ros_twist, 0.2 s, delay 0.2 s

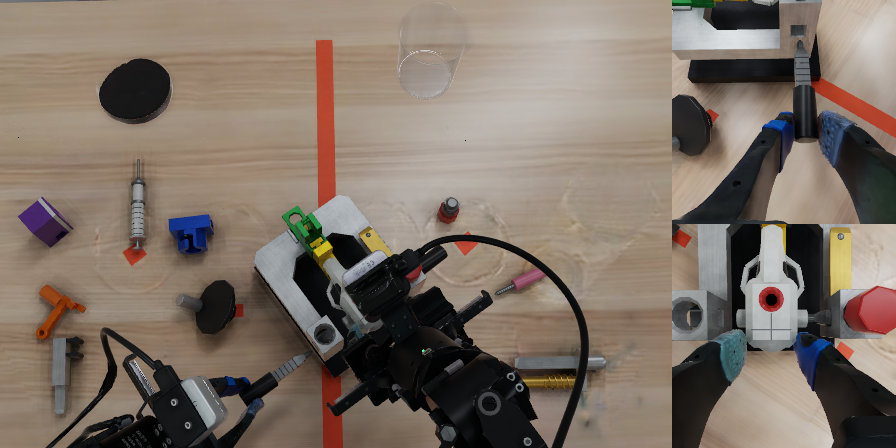R 262 -47 89, 48 31 -82, 55 -84 0, 32. L 199 73 81, 46 -72 -52, -84 -54 1, 15. Camera 129 -4 816, 30 -1 -95, -4 -100 0

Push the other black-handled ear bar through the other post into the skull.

right_twist: {linear: {x: 0.000, y: 0.000, z: 0.000}, angular: {x: 0.00, y: 0.00, z: 0.00}}
right_gripper: {position: 0.000}
left_twist: {linear: {x: 0.011, y: -0.021, z: -0.004}, angular: {x: 0.05, y: 0.01, z: -0.01}}
left_gripper: {position: 0.000}
